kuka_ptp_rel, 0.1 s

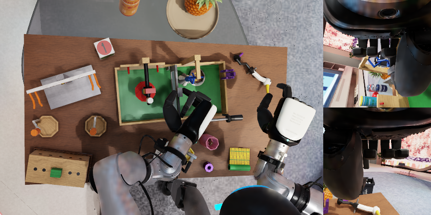R joints -50 -81 42 -38 22 81 -67, 336 -261 305, 63 -29 -72, -66 30 -69, 27, tips -30 -76 204, -28 -119 214, -11 -72 124, 12 -75 124, 33 -86 130. L joints -108 33 -125 -2 91 60 -43, 328 0 256, 77 23 -60, 25 -97 -6, 14, tips 3 86 197, 4 118 204, 10 76 122, 32 81 120, 54 87 122. Camera 314 189 1016, -4 -18 -98, 3 -98 18

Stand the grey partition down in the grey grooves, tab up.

R: GRIP(32.9)
L: PTP_REL {A1 0.00, A2 -0.08, A3 -0.10, A4 0.13, A5 0.27, A6 0.02, A7 -0.24}
L: GRIP(0.0)
